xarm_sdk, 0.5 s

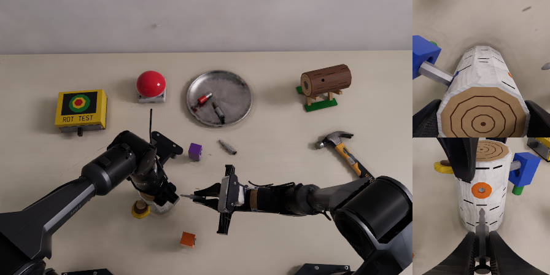R 210 18 89, 15 90 -40, 99 -16 2, 11. L 228 127 116, 0 -1 -100, -63 -78 1, 70. Camera 1 1 876, 43 0 -90, -2 -100 0
right.set_servo_cartesian([210.4, 18.0, 88.8, 176.9, -66.4, 83.8])
right.set_gripper_position(97)
left.set_servo_cartesian([228.3, 127.5, 115.6, 179.5, -0.1, -39.1])
left.set_gripper_position(597)

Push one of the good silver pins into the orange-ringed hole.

right.set_servo_cartesian([212.5, 29.6, 90.8, 177.8, -65.7, 83.4])
right.set_gripper_position(0)
left.set_servo_cartesian([228.3, 127.4, 115.5, 179.5, -0.2, -39.2])
left.set_gripper_position(423)
